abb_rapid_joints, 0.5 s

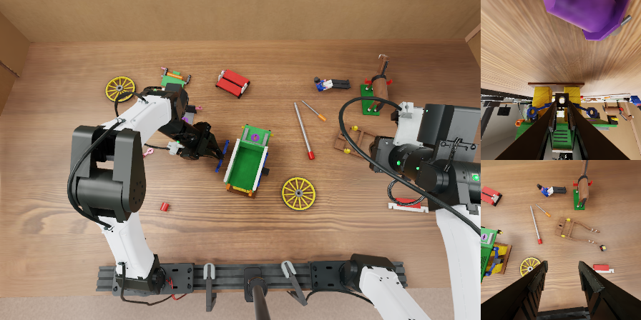R joints -7 62 62 -58 0 0, 267 -284 236, 52 -7 -85, -13 -99 0, 47. L joints -9 122 80 -59 42 -75, 327 92 58, -23 -65 -73, 95 -32 -1, 17. Camera 59 26 791, 32 0 -95, -2 -100 0
T_ROB_R: MoveAbsJ [-6.7,61.9,61.8,-58.0,-0.4,-0.3], vmax, fine, tool0;
T_ROB_R: g_MoveTo 46.6;
T_ROB_L: MoveAbsJ [-8.6,122.0,80.3,-59.3,42.1,-75.1], vmax, fine, tool0;
T_ROB_L: g_MoveTo 17.2;

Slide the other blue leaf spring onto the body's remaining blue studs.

T_ROB_R: g_MoveTo 47.5;
T_ROB_L: MoveAbsJ [-10.2,119.2,77.9,-58.4,43.9,-77.8], vmax, fine, tool0;
T_ROB_L: g_MoveTo 0.0;
